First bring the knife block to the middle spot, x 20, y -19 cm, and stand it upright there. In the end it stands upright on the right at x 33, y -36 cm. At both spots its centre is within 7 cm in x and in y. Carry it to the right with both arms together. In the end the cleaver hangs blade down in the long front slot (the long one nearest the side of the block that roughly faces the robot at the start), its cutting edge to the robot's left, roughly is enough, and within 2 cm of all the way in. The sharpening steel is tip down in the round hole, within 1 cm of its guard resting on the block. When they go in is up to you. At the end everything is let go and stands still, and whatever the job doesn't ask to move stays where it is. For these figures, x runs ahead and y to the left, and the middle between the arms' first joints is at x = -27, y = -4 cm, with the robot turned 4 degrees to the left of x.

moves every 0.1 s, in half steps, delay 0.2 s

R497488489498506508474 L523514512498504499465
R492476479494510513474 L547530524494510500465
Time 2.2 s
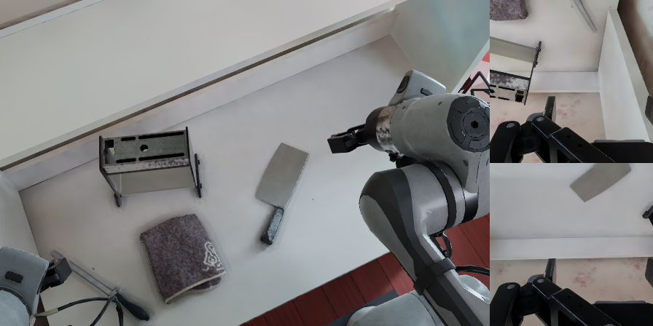C567 R549716356479589541409499458088e600672215 L410714287479588543410500457087e489672159

R493468470493512515477 L561540532492512499468
R494480479495508509487 L535524522496506499478
R494484481497508510500 L533522521496506499489
R493478477494512513500 L545530523494510500500
R493470470493512517500 L561540532492512499500
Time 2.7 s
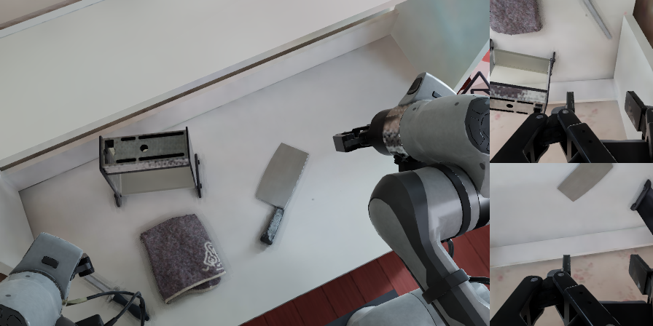C567 R547711351474588539407488465061e601675212 L420721292482590540407498463052e486670159

R496478480494508511500 L536524524496506499500
R495484484497508510500 L535522522496506499500
R492480479494512513500 L545528523496510501500
R491470470493514515500 L561540532494512500500
R497478478495508509500 L537526522496506499500
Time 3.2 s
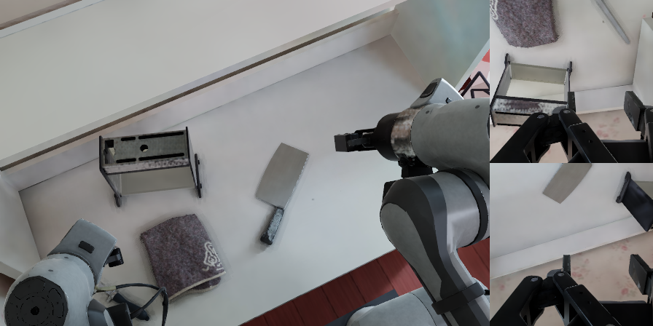C567 R546705346467586538406475475061e601678209 L431728298486592536404496472052e482667162

R495482482497508510500 L534524519494506498500
R492478479496512513500 L545526523494508500500
R493470470495512515500 L561538532492512499500
R496480480495508509500 L538524525496506499500
R495484484494508511500 L533522521496506499500
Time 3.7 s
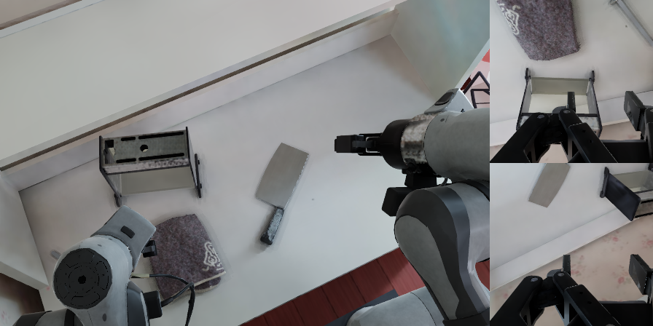C567 R544698340461584538408463486061e601683206 L444736304489594532402495481052e477661167

R492478480493512515500 L545526523496510501500
R491470470493512515500 L561538532492512499500
R497480478495508509500 L536526524494506498500
R494482481495508509500 L532522523496506499500
R492478480494512513500 L545526523496510499500
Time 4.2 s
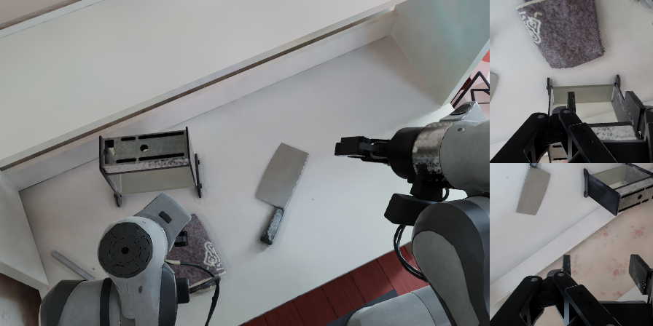C567 R542692334455581537412453496061e600687203 L456744311492596528401494490052e473654177

R492470472495514515500 L562538530492512499500
R496480480497508510500 L538526525494506500500
R495484482496508511500 L534522524496506499500
R492478479493512515500 L543528522496508499500
R492470472493512515500 L560538530492510499500
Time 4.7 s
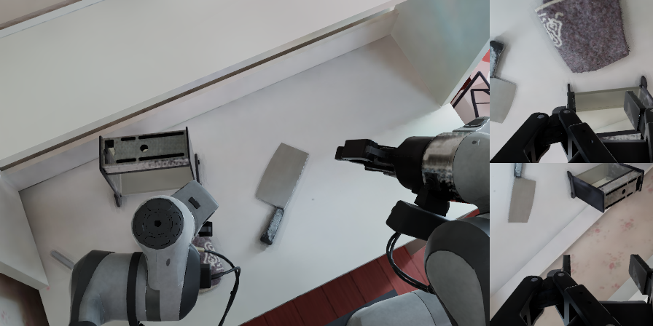C567 R540687329450578538418444507061e598692200 L466751317494597524400495498052e471649189

R495482477495508509500 L538526525494506500500
R497494495 L534520524496508501500
L541526522496510501500
L560538530492510499500
L536526526494506500500
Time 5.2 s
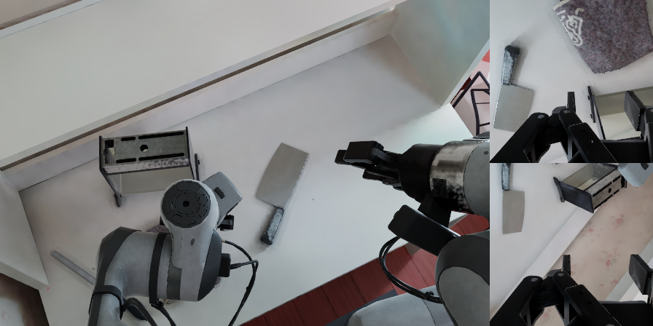C567 R539682325446575539423437515061e596694198 L476757322496598520400495505052e470646200

L532522523496506501500
L543526522496510501500
L560540530494512500500
L536528526496506499500
L531522523496506501500
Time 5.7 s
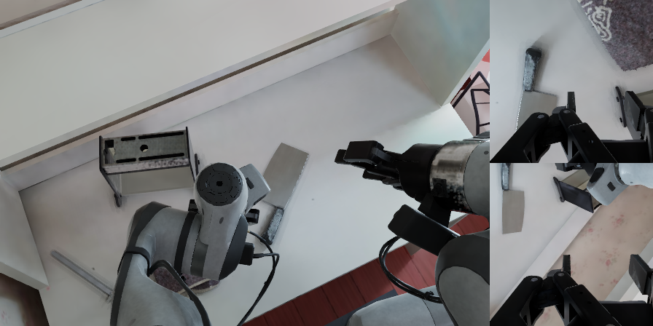C567 R539682325446575539424437515061e596694198 L490766328498599514401496516052e470645217

Re489500496 L543524522494510500500
Re487500496 L559538532492512499500
L536528526494506500500
L531522521496506501500
L546524521494510500500
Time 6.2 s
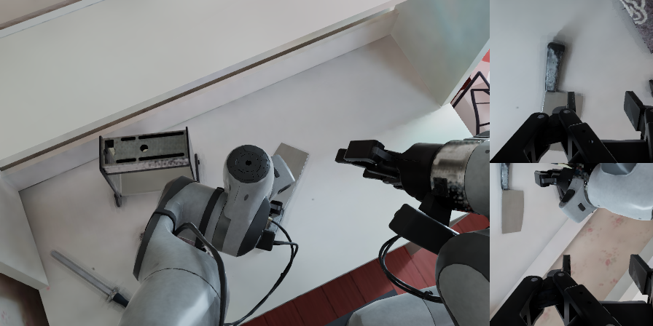C567 R539683325446575539424437515061e595694198 L502774335500600509403498524052e470647234

L560538530492512499500
L536530526494506500500
L529526522496506501500
L536530518495508503500
L547542524494508500500
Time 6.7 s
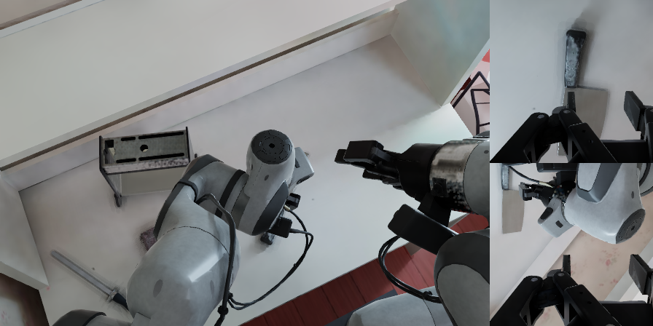C567 R539683325446575539423437514061e595694198 L512781340501600504405500531052e470652247

L531534521496504501500
L509526511
L503526503
L504532501500502500500
L503528505
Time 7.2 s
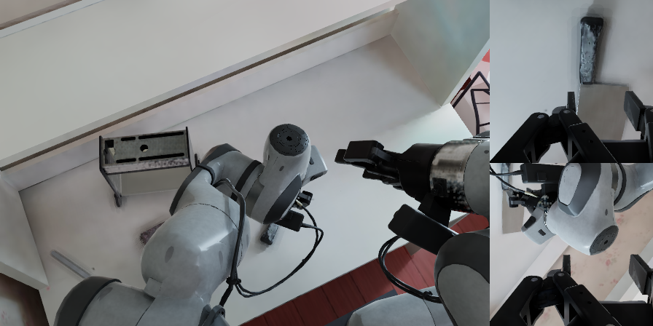C567 R539682325446575539424437515061e595694198 L520789344500600500407500536052e471658258

L501516504
L501514504
L501516503
L501518503
L501516503
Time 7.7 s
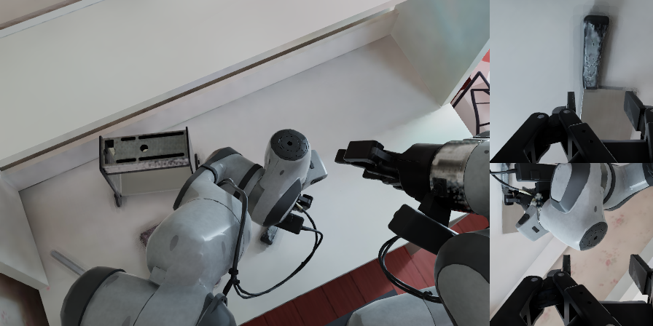C567 R539682325446575539424437515061e595694198 L520795344501600500407500537052e472660261

Re489500496 L501510504
Re489500496 L499506504
hold
hold
hold
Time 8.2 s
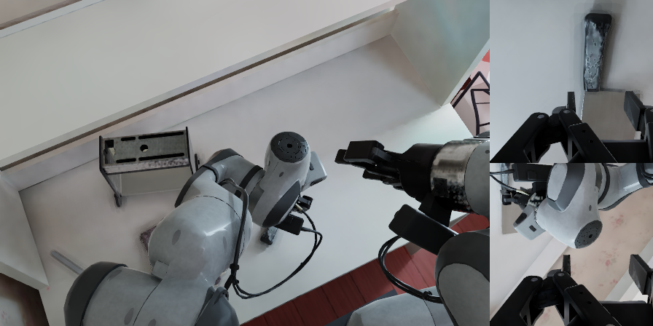C567 R539682325446575539424437515061e594694198 L520797345501600500407500537052e472661263

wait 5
L500506500
L500512500
L500516500
L500514500499502502500
L500512500
L500512500
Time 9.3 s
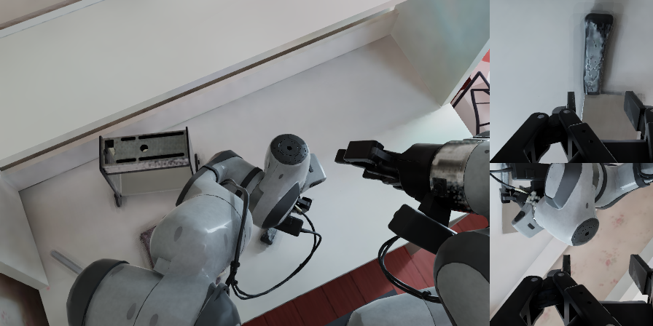C567 R539682325446575539424437515061e593694197 L520799345500600500407500537052e472662264

L498514499
L498514499
L500514500
L500514500
L500514500
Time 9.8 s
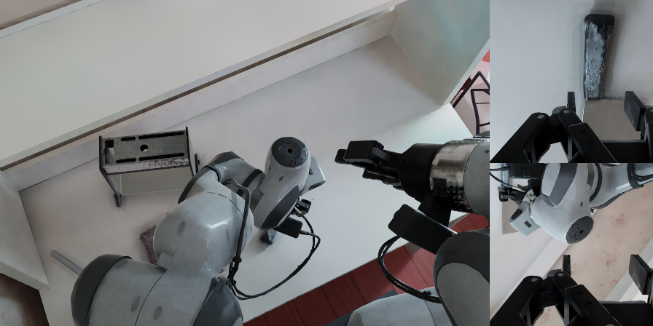C567 R539682325446575539424437515061e593694197 L520803345499600500407499537052e473664266

L500510500
L500508500
L500510500
L500514500
L500510500
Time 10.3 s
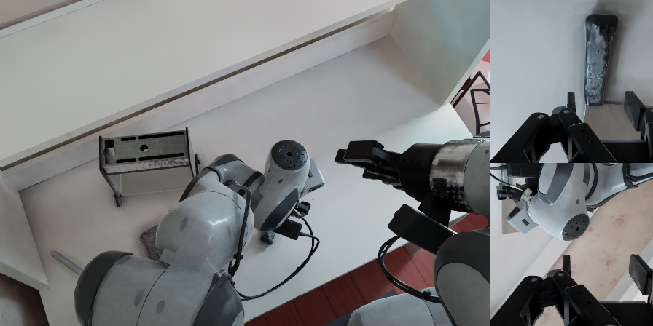C567 R539682325446575539424437515061e593694197 L520806344499600500407499537052e473665268

L499508502
L499510502
L500514500
L500514500
L500512500
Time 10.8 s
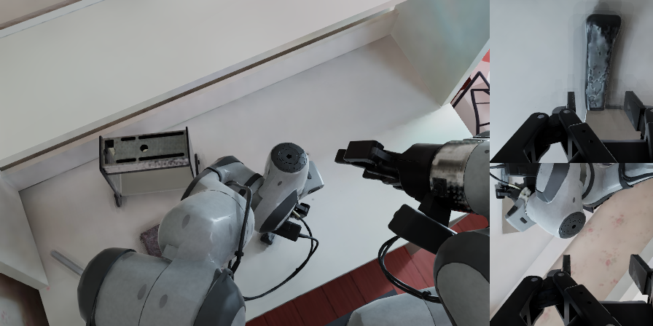C567 R539682325446575539424437515061e593694197 L520809344499600500407499537052e474667269

L500510500
L500512500
L499512502
L499510502
L501508503
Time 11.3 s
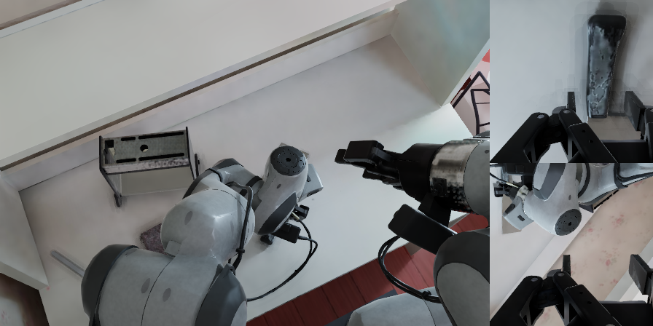C567 R539682325446575539424437515061e593694197 L520813344499600500407499537052e474669271

L500504500
L500506500
L500506500
L500506500
L500506500
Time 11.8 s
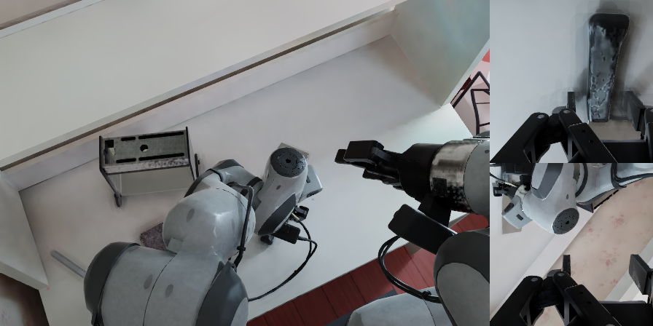C567 R539682325446575539424437515061e593694197 L520815344499600500407499537052e475670272

L500506500
L500508500
L500510500
L500500500
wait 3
L500496500500500500460
L500492500500500500460
L500494500500500500460
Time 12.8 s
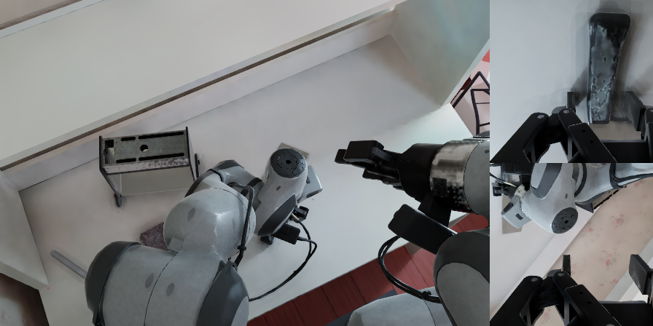C567 R539682325446575539424437515061e593694197 L520815345499600500407499538051e475670272

L499496497500500500461
L499498497500500500471
L499498497498500499475
L499468497498500499475
L499438497500500500475
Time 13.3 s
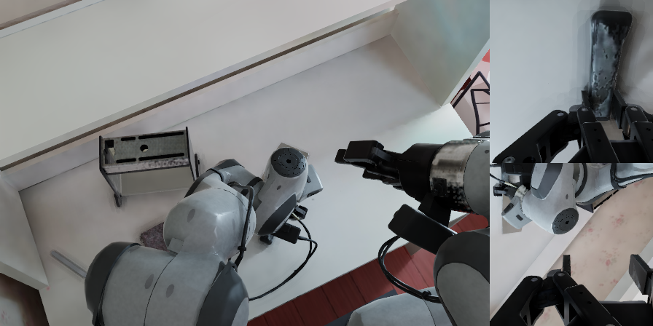C567 R539682325446575539424437515061e593694197 L520814345499600501407499538024e475669271

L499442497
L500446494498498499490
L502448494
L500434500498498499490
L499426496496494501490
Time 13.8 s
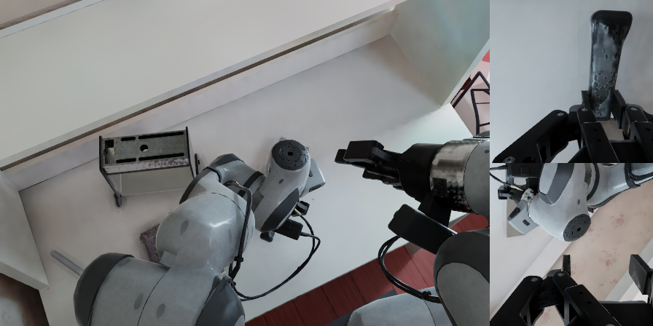C567 R539682325446575539424437515061e593694197 L520803345500600500407500536024e473664266

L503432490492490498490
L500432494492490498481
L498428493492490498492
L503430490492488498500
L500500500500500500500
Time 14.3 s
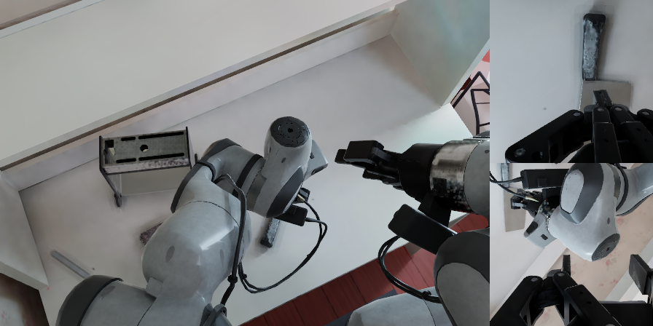C567 R539682325446575539424437515061e593694197 L520785344500600496404501529000e472658257

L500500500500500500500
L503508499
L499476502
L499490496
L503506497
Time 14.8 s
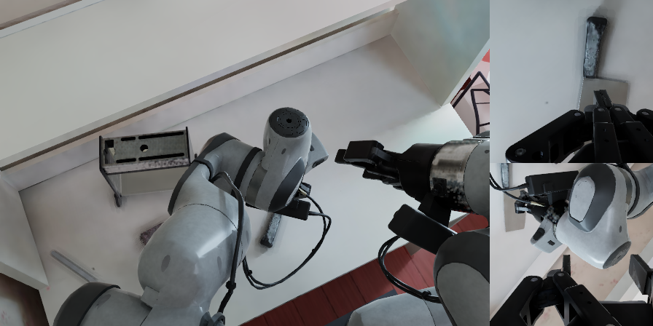C567 R539682325446575539424437515061e593694197 L520780344501600495403502526000e471656255

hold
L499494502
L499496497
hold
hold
